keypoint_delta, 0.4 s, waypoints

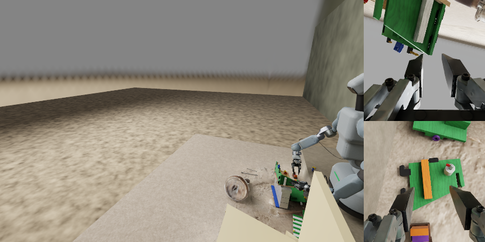R 1267 1129 1783, -17 83 -53, -96 -2 27, 45. L 912 912 1322, -34 22 92, -88 27 -39, 23. Camera 1219, 0 28 96, 100 0 0

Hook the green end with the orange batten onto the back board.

R498513497520504510510508505 L536496504462509471453489489
